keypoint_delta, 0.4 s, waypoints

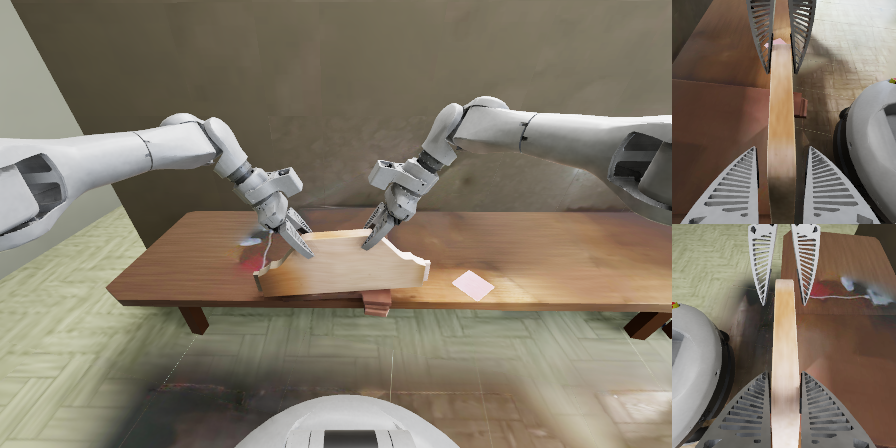R 79 456 558, -50 87 -1, -2 0 100, 40. L -73 470 553, 55 84 1, 2 0 -100, 64. Base. Camera 675, 0 59 81, 100 0 0

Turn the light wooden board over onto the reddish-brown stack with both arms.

R500500500499500540501499460 L501499501500500504501499495 B500500500
